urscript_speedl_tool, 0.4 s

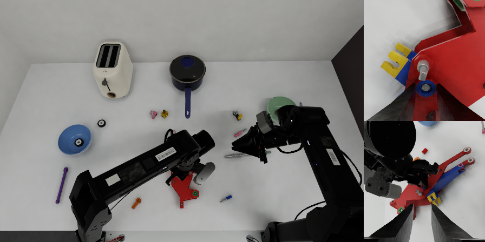R 163 617 215, -90 44 -6, 20 51 84, 19. L 3 741 174, 0 100 0, -68 0 -73, 20. Camera 805, -1 90 44, 100 1 0

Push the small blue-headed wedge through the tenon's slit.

speedl(in_tool([0.000, 0.000, 0.000, 0.00, 0.00, 0.00]), a=5) # right
rq_move(202) # right
speedl(in_tool([0.000, 0.000, -0.001, 0.00, 0.00, 0.00]), a=5) # left
rq_move(163) # left
